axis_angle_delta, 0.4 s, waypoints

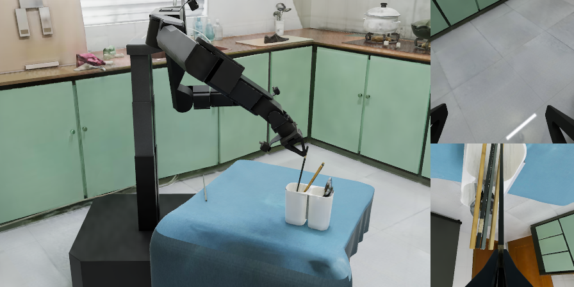R 578 -466 252, 59 1 -81, 8 99 7, 5. L 604 268 160, 82 9 -56, 0 -99 -15, 99. Base. Camera 262 -2027 856, 2 94 -34, 100 -2 0

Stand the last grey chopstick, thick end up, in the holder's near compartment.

right position: 0.0 -0.4 -0.5; rotation: -0.43 0.79 -0.44 0.6; gripper: 3.7
left position: 0.0 0.0 0.0; rotation: -0.66 0.63 0.41 0.1
base: 0.0 0.0 0.0
